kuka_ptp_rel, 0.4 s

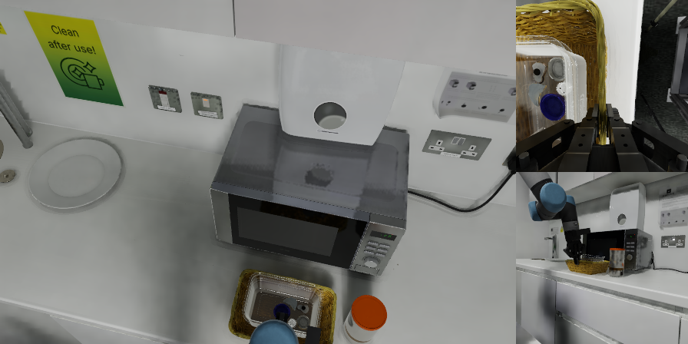R joints -200 -94 146 -158 -84 70, 402 20 65, 28 0 -96, -96 0 -28, 7. Camera 135 1 1025, 60 14 -79, 22 -97 0

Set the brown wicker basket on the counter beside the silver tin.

PTP_REL {A1 0.51, A2 -5.88, A3 -3.09, A4 9.46, A5 -0.32, A6 0.45}
GRIP(22.1)
